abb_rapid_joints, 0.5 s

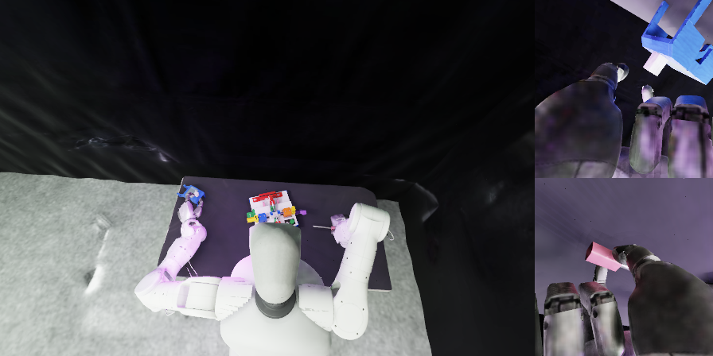R joints 123 -14 -97 102 -38 -40 -12, 431 -313 48, 0 -6 -100, -98 21 -1, 16, tips -37 -83 196, -34 -105 195, -18 -75 99, 1 -78 91, 19 -87 80. L joints 13 -56 61 84 -91 -46 -22, 517 439 106, 86 -17 -47, 31 92 25, 31, tips -44 76 197, -42 115 198, -17 75 101, 3 76 93, 21 82 84. Camera -86 36 1324, 53 2 -85, 8 -100 2
T_ROB_R: MoveAbsJ [122.9,-14.3,-96.8,102.0,-38.1,-40.1,-12.2], vmax, fine, tool0;
T_ROB_R: g_MoveTo 16.2;
T_ROB_R: Set_thumb [-36.6,-82.9,195.9];
T_ROB_R: Set_index [-33.7,-105.2,195.0];
T_ROB_R: Set_middle [-17.6,-74.7,98.9];
T_ROB_R: Set_ring [1.1,-78.3,90.5];
T_ROB_R: Set_little [19.3,-86.8,80.1];
T_ROB_L: MoveAbsJ [12.7,-56.0,60.8,84.2,-90.8,-46.4,-22.3], vmax, fine, tool0;
T_ROB_L: g_MoveTo 31.4;
T_ROB_L: Set_thumb [-44.4,75.8,197.4];
T_ROB_L: Set_index [-42.4,115.2,197.7];
T_ROB_L: Set_middle [-16.6,74.8,100.8];
T_ROB_L: Set_ring [2.8,75.5,92.7];
T_ROB_L: Set_little [20.6,82.5,84.1];

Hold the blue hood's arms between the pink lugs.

T_ROB_R: g_MoveTo 9.4;
T_ROB_R: Set_thumb [-36.6,-82.6,196.0];
T_ROB_L: MoveAbsJ [10.5,-53.5,66.0,83.5,-91.5,-43.9,-22.0], vmax, fine, tool0;
T_ROB_L: g_MoveTo 33.3;
T_ROB_L: Set_thumb [-44.1,76.5,197.2];
T_ROB_L: Set_index [-42.4,115.1,197.7];
